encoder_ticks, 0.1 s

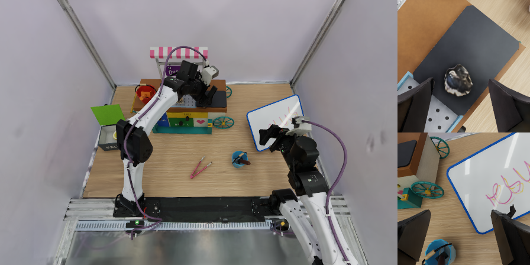R joints 7 28 32 -18 2 17, 253 -274 225, 97 7 -24, 0 -96 -27, 87. L joints -30 122 120 -40 17 16, 466 -10 210, 47 -62 -63, -80 -59 -2, 75. Camera -116 13 863, 51 2 -86, -1 -100 -2
2123,2368,2413,1838,2075,2241,87,1710,3431,3410,1594,2243,2235,75

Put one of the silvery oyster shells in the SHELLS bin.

2123,2368,2413,1838,2075,2241,87,1714,3438,3380,1626,2252,2238,75
